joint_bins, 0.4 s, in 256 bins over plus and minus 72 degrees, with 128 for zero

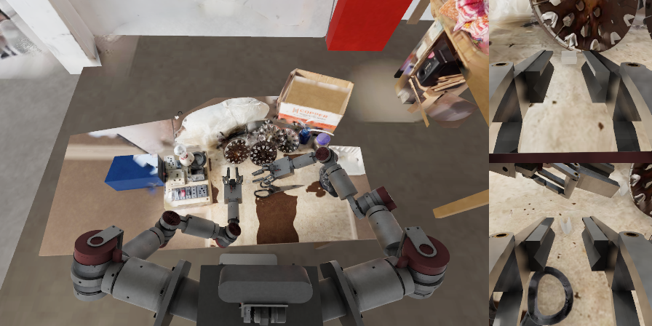R joints 151 -78 -119 -31 86 76 -82, 445 -21 49, -6 78 -62, 100 6 -2, 28. L joints 44 103 18 -53 10 87 -124, 494 92 24, 92 5 -39, 5 -100 0, 28. Camera -2 38 1191, 42 0 -91, 0 -100 1

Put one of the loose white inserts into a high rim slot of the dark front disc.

129 126 128 133 128 128 124 82 128 128 128 130 128 127 128 84
